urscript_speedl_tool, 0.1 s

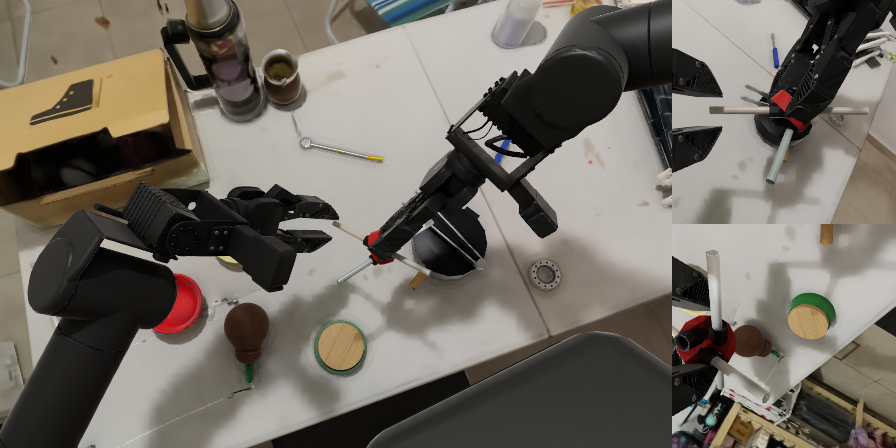R 65 622 174, -59 70 -40, -34 -66 -67, 48. L -16 628 205, 68 70 20, -32 53 -78, 29. Camera 862, 0 95 31, 100 0 0

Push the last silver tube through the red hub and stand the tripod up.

speedl(in_tool([0.000, 0.000, 0.000, 0.00, 0.00, 0.00]), a=5) # right
rq_move(249) # right
speedl(in_tool([-0.022, 0.002, -0.024, 0.00, 0.00, 0.00]), a=5) # left
rq_move(184) # left
